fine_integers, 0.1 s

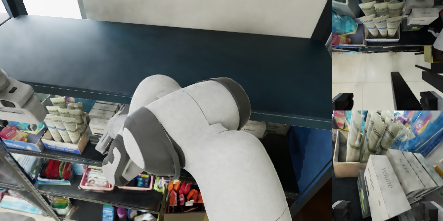R 487 204 131, 50 56 -66, 86 -33 38, 77. L 305 388 311, 2 -1 -100, 0 -100 1, 77. Camera -72 -110 837, 69 12 -71, 18 -98 0
48709,20354,13091,-21340,-17297,-12344,7657,30489,38842,31132,31354,15,327,7735

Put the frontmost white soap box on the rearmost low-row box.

50440,20312,11188,-20777,-16344,-12196,7800,30499,38866,31138,31354,7,328,7735
